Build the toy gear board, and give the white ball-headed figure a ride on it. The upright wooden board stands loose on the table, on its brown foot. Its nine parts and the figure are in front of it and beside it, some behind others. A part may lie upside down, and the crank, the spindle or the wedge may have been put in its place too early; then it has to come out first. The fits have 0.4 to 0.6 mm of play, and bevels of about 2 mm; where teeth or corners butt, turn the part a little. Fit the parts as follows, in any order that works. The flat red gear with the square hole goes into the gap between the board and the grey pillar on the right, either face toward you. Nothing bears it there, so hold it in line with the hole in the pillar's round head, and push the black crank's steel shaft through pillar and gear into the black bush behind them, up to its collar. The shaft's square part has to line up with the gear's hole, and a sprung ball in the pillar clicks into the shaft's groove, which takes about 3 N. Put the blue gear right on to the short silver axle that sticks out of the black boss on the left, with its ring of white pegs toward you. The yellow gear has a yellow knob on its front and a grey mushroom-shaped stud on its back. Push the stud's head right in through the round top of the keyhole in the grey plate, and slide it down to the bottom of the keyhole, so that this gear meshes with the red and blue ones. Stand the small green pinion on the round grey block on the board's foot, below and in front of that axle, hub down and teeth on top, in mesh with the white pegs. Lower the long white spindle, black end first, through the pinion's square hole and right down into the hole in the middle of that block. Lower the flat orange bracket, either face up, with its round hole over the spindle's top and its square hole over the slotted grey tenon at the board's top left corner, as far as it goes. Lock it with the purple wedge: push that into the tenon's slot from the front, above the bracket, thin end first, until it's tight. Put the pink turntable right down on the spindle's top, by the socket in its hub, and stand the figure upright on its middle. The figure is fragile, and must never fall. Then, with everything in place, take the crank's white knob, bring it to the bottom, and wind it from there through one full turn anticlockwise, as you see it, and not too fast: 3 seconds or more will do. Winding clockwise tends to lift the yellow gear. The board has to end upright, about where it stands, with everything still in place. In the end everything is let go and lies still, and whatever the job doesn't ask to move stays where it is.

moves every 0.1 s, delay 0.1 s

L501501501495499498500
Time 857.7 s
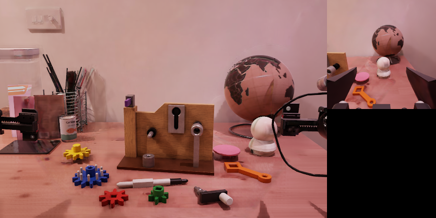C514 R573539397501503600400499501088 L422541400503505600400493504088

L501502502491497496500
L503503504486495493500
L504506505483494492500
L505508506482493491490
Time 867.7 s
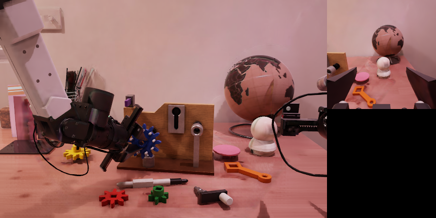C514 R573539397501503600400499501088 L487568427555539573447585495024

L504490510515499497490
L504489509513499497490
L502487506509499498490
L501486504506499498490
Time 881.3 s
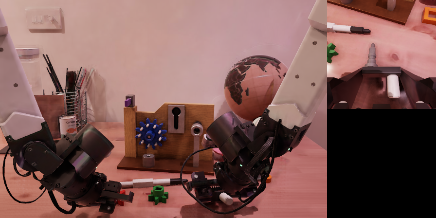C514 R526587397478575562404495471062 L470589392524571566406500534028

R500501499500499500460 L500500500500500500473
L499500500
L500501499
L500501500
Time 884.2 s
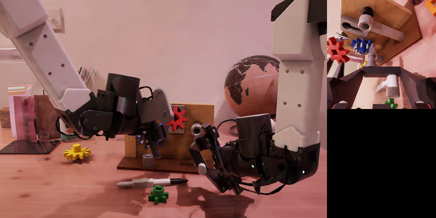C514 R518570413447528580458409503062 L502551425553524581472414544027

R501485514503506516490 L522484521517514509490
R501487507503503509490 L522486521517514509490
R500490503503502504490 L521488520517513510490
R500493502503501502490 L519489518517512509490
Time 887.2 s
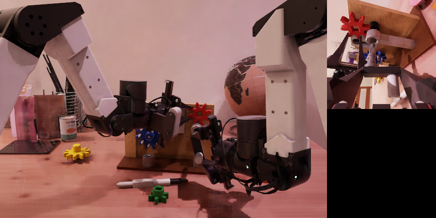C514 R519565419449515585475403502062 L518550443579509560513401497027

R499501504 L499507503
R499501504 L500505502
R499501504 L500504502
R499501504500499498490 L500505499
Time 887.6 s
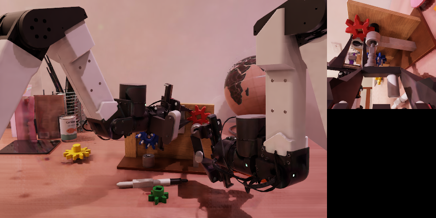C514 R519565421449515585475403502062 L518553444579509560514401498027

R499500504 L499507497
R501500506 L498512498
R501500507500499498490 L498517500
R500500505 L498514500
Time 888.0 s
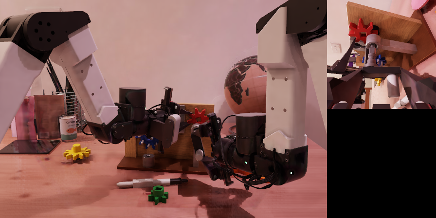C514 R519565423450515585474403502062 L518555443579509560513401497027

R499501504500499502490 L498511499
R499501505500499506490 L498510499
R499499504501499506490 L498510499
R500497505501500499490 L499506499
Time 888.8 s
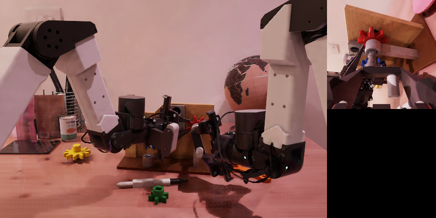C514 R520565426450517585473404503062 L517560444579509560513401497028

R500500508501499503490
R499499505
R499499502
hold
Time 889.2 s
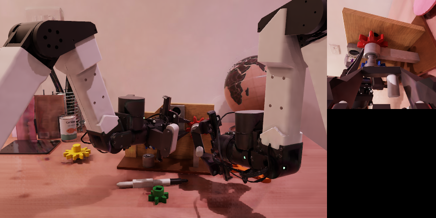C514 R520565428449515585474403502062 L517560444579509560514401498028

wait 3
L500500500500499501514
L499500501500499501514
L499500501500499500512
hold
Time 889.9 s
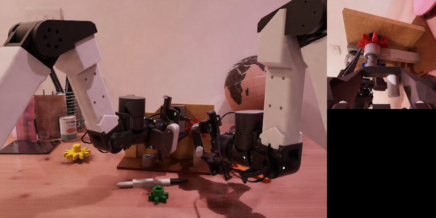C514 R520565429449515585475403502062 L517560443579510560514401498039

hold
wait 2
R501500502500500499490
R501500504
R501500504500500501490
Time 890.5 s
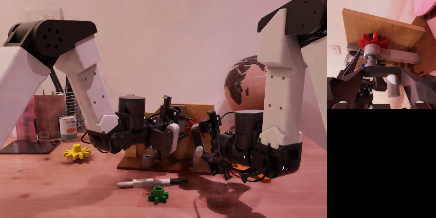C514 R520565429449515585475403502062 L517560443579509561514401498040

R500500502501500503490
R500500502501500505490
R499499502501500506490
R499499502500500506490
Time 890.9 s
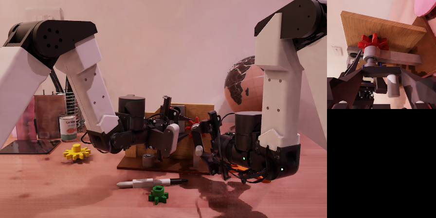C514 R520565430449512585478402501062 L517560443579510561514401498040

R499499501500500506490
R499500502501500507490
R499500502501500507490
R500499502501499505490
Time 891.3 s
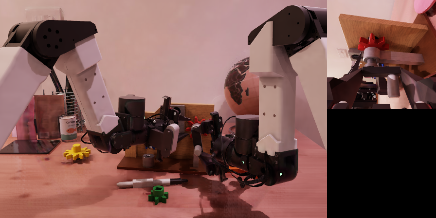C514 R520565431448507585486401500062 L517560443579510561514401498040

R500500501500499503490
R500500501500500500490
R501500502499500497490
R501500502499500494490
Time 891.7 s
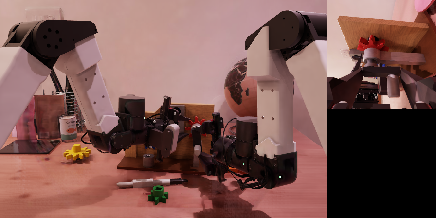C514 R520565431448506585489401500062 L517560443579510561514401498040

R501501502499500493490
R501501502499500493490
R501501503499500493490
R501501503500501493490
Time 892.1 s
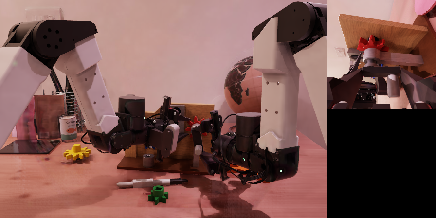C514 R520565431448511585481402501062 L517560443579510561514401498040

R502501503500501493490
R501500506500500495490
R502500506500500497490
R501500504
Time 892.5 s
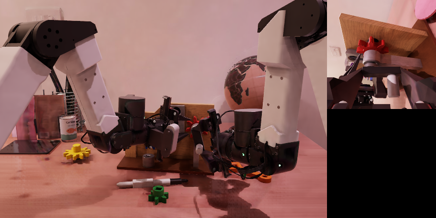C514 R521565433449515585475403502062 L517560443579510561514401498040

hold
hold
hold
R500500501500500499514
R500500501500500499514
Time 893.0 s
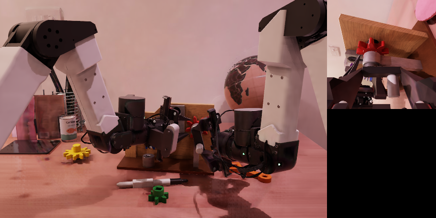C514 R521565433449515585475403502063 L517560443579510561514401498040

R500500501500500500512
R501504498
R501504498
R501504498
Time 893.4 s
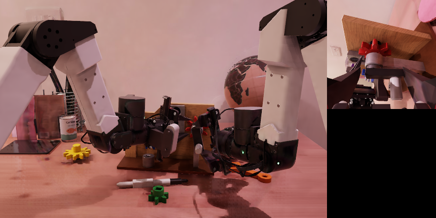C514 R521564434449514585475403501075 L517560443579510561514401498040

R500503499
hold
hold
hold
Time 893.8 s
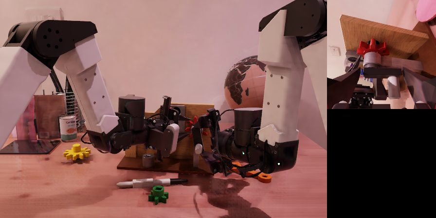C514 R521565434449515585474403501075 L517560443579510561514401498040

R507499489 L489499491
R514497478 L478498482
R517493476500500495500 L471494479497500499500
R516490480501500490500 L470491479494499498500
R512494487501500490500 L479494485494499498500
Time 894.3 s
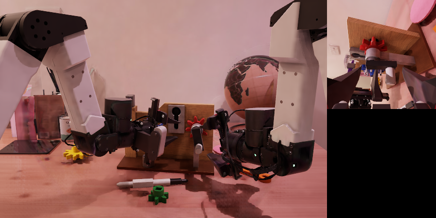C514 R525563426449517585471404502075 L508561438578512562514401502040

R515497487500500487500 L477497490490498498500
R520494485499500483500 L470500492485496498500
R516495488499500485500 L475500494487497498500
R518498487498499484500 L474503497485496497500
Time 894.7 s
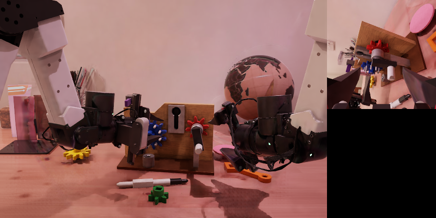C514 R531559421452523585457410501075 L497559435575518564512402515040

R522495484498499481500 L470504497482496497500
R517495488499499486500 L477501498486497498500
R518498487498499484500 L477504500485497498500
R522492485499499482500 L472506500482497497500
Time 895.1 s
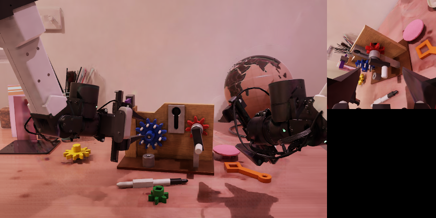C514 R537556416457533584441419501075 L487559435571528565508406533040

R516492490500499486500 L478503501486497497500
R518494489498499485500 L478503502485497497500
R523489486499500482500 L474502504483497496500
R517490490500500486500 L479501504487497497500
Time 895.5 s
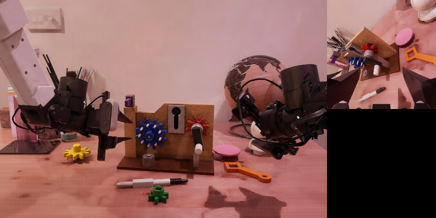C514 R544552411462541583428431501075 L476561437568539563502414550040

R518494489499500485500 L480503503486497498505
R523488487499500482500 L476503504482497497505
R528482486500499479500 L467503509479495496500
R528485484499499477500 L468506507478495495500
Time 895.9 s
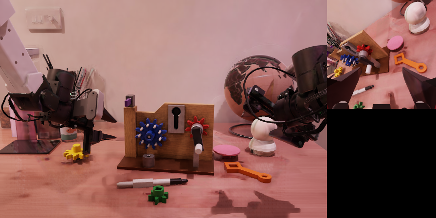C514 R551547406471548583416446501075 L465562441564549560496425566045

R527486484499499477500 L470508506478495495500
R526485485500499477500 L471508506477495495500
R525485486500499478500 L472507507477495495500
R524486487500499478500 L473508506477495495500
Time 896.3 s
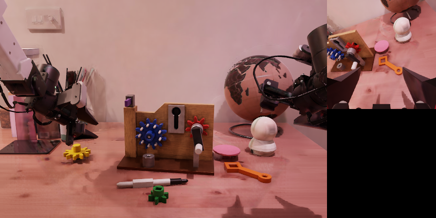C514 R560542401483555582404471500075 L452565447560561551486445582045

R521487489500499478500 L475509506477495495500
R516490492501500479500 L478508505479495495500
R511493495501500485500 L488505501486497496500
R506495498501500493500 L491504500487498496500
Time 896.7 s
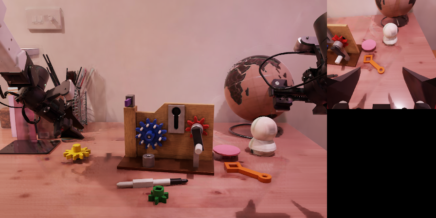C514 R566539397497558581400496499075 L442569451558571540476468592045

R503495499 L492503502487498496500
R502495500 L492504502488497496500
R502495500 L495503500490498496500
R501495500 L498503500491499496500
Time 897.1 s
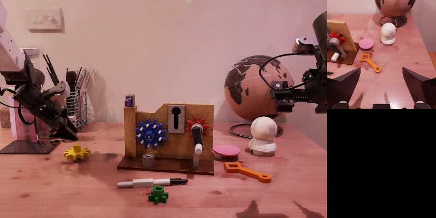C514 R567539397499559581400500498075 L437571453558575532471482594045

R500495500 L500503500492499496500
R500496500 L501503499492498496500
R501498500 L501503500492498497500
L500503500492498497500
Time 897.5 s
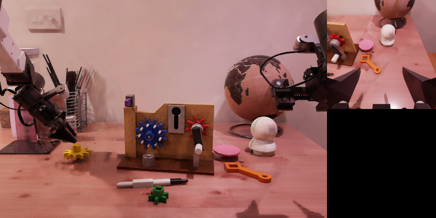C514 R568538397499558582400500498075 L436574454558577527468492594045

L500503499493499497500
L501500498496500498500
L502498498
L503497499
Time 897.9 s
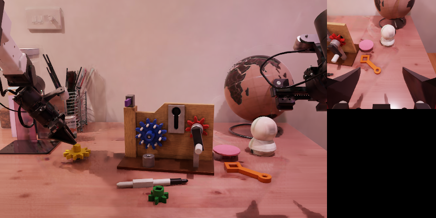C514 R568537397499558582400500498075 L435575454559578523466498594045

L503497499
L503497499
L503497499
L503498499
L502498499
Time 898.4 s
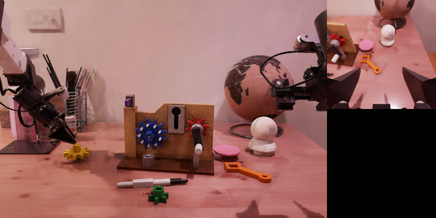C514 R568537397499558582400500499075 L435575454559578522466499594045

L502498499
hold
hold
hold
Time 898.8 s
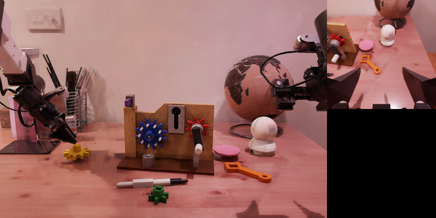C514 R568537397499558582400500499075 L436575454560577522466499594045

L502505501
L503510502
L503513502
L502512501
L501508501
L501508501
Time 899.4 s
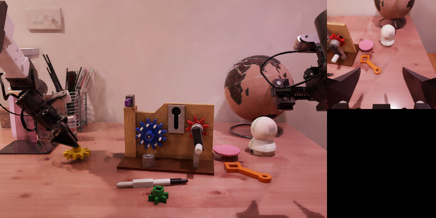C514 R568537397499558582400500499075 L437578455560577522467499594045

L501509500
L501511500
L501509500
L500506500
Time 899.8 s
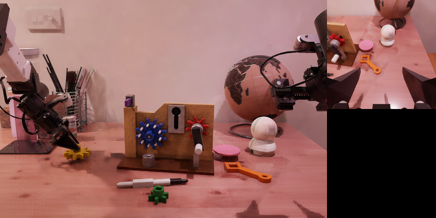C514 R568537397499558582400500499075 L437581455560577522467499594045

L499503500
L499503500499499500460
L499503500499499500460
L499502500500499500469
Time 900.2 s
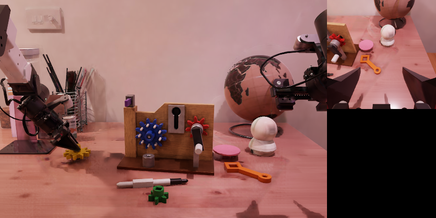C514 R568537397499558582400500499075 L437581455560577522467499594027

L499501500500499500479
L499501499500499500479
L499502499500500501479
hold
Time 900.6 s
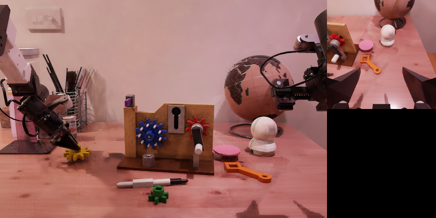C514 R568537397499558582400500499075 L437581455560576522466499594022

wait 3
L500492498502500501490
L501483497504501502490
L509478491511504502490
L519475485517506502490
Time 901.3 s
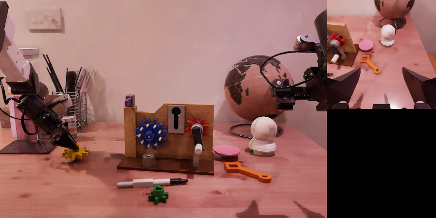C514 R568537397499558582400500499075 L437580453558578524466496594022

L526477482520507502490
L528477484522507502490
L519482492516505501490
L520483492516504501490
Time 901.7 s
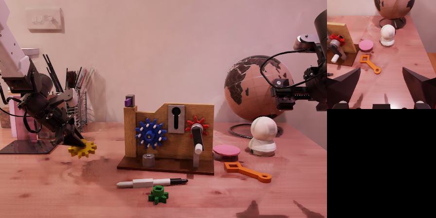C514 R568537397499558582400500499075 L446573444558574534475477594022

L524483487518504502490
L523483490515504501490
L524481493516505500490
L527482490518505501490
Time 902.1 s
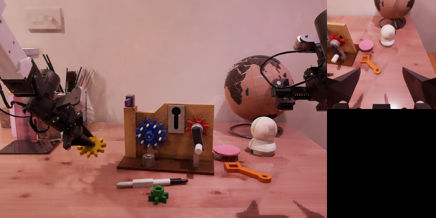C514 R568537397499558582400500499075 L453570438558569543481460590022

L524484492515504500490
L524482495516504500490
L528481492518504501490
L525482494515504500490
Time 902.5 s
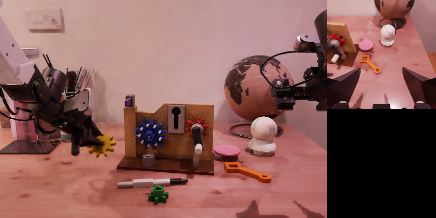C514 R568537397499558582400500499075 L462567433559563551487445582022

L525481497516504500490
L529481496519504501490
L524483497515504500490
L524481500516504500490
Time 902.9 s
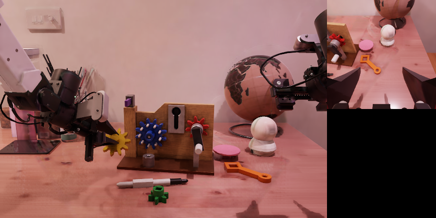C514 R568537397499558582400500499075 L472564428561555557493431573022

L529480499519505501490
L538479498522507502490
L537478501523506502490
L536478504524506502490
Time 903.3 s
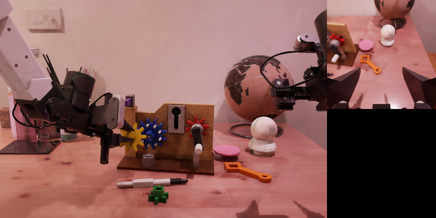C514 R568537397499558582400500499075 L482561427563545563501418558022

L535478506524506501490
L534477509524506501490
L533475512524506501490
L522478510517504499490
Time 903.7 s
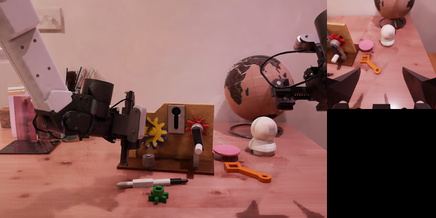C514 R568537397499558582400500499075 L495558427567532567509407535022

L518481510515503499490
L518482512515503500490
L519483511515504500490
L513484508512503499490
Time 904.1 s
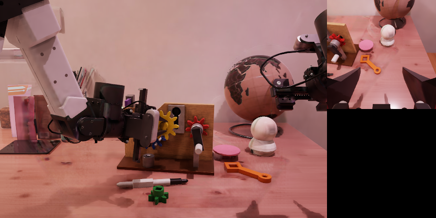C514 R568537397499558582400500499075 L502556431570522568512403519022

L510485507510503498490
L509485508510503498490
L509486508510504499490
L508486507509503499490
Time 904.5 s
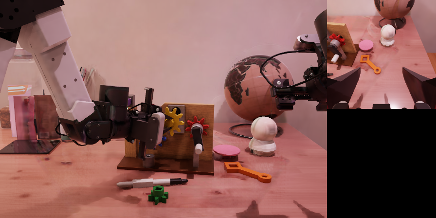C514 R568537397499558582400500499075 L505555433571517568514401510022

L507487507509503498490
L507487507509503498490
L506487506508503498490
L505487503506502498490
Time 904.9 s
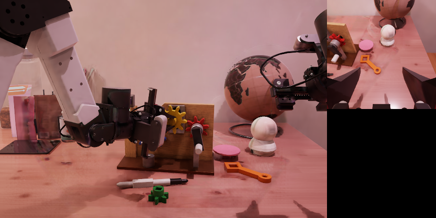C514 R568537397499558582400500499075 L507554436573513568515401502022

L504488501504502498490
L503489501503502498490
L503490501503502498490
L502491501502501498490
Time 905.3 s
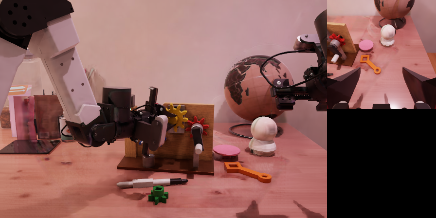C514 R568537397499558582400500499075 L507553436573511567515401500022

L502490500502501498490
L502492500
L501493500
L501496500
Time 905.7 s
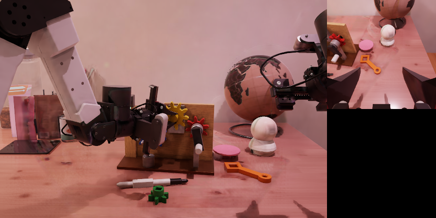C514 R568537397499558582400500499075 L508552436574510567514401499022

L500498500
hold
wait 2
L501499503
L502499505500499501490
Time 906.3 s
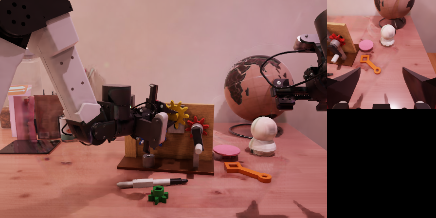C514 R568537397499558582400500499075 L508551436574509567513401498022

L502500506500499504490
L500503505500499508490
L500504504499499500490
L500505503499499492490
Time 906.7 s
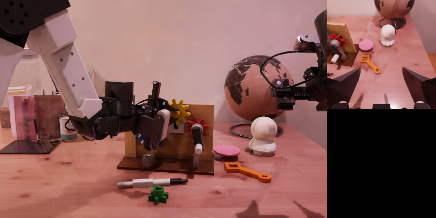C514 R568537397499558582400500499075 L509550438574510567516401497022

L499505504499499498490
L497502503501500508490
L498500503500500503490
L500500503499500493490
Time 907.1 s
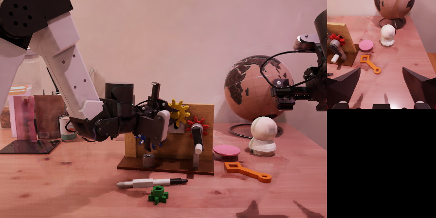C514 R568537397499558582400500499075 L509551439574510567516401498022

L501500504500499498490
L501500504501499507490
L500501504501500503490
L499501504500500493490
